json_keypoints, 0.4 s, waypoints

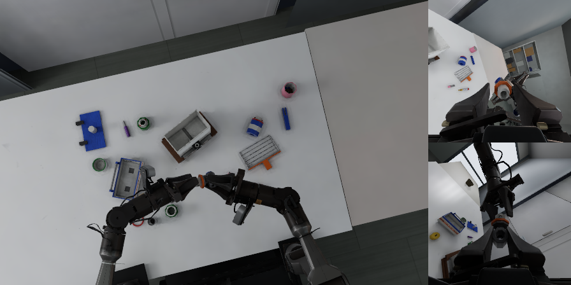R 295 -63 359, 45 89 7, 44 -28 85, 26. L 314 -11 373, 27 -93 -24, -31 -32 90, 48. Camera 237 -64 1499, 15 -3 -99, -22 -98 0
{"right": {"points": [241.6, -170.4, 351.3, 285.4, -57.0, 339.8, 305.3, -69.9, 378.9]}, "left": {"points": [281.7, 100.6, 401.5, 303.5, -22.2, 403.3, 324.6, -0.6, 342.7]}}

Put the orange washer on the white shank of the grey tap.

{"right": {"points": [241.9, -170.6, 350.9, 291.0, -60.7, 350.6, 299.7, -66.4, 367.8]}, "left": {"points": [229.7, 139.5, 402.9, 270.1, 22.2, 392.9, 288.0, 52.0, 336.2]}}
